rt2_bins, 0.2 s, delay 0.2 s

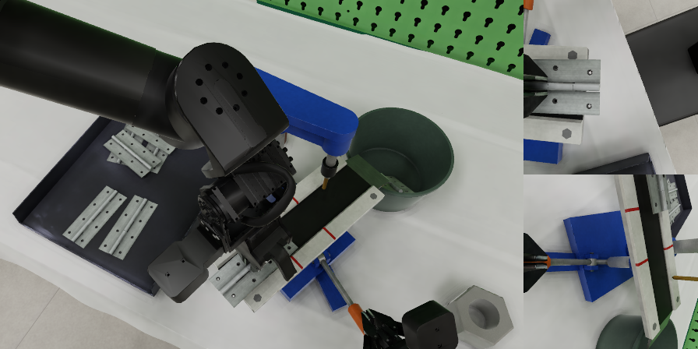R 409 -181 120, 49 59 -64, 77 -64 0, 0. L 398 7 189, -1 -3 -100, 34 94 -3, 7. Camera 216 -96 772, 46 23 -86, 45 -89 0

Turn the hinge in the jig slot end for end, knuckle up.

0 128 128 128 128 128 128 255 128 128 124 128 128 129 255
